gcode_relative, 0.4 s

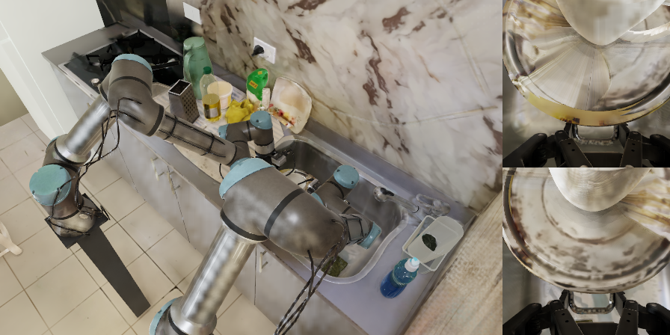R 632 -229 178, 1 17 -99, 100 -3 0, 65. L 640 27 178, -1 -17 -99, -100 3 0, 65. Camera -42 -522 1297, 47 44 -77, 69 -72 0

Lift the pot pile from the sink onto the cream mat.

T1 G91 G1 X-1.3 Y7.8 Z17.8 A0.0 B0.0 C0.0 S25.2
T2 G91 G1 X-0.8 Y7.7 Z18.0 A0.0 B0.0 C0.0 S24.8
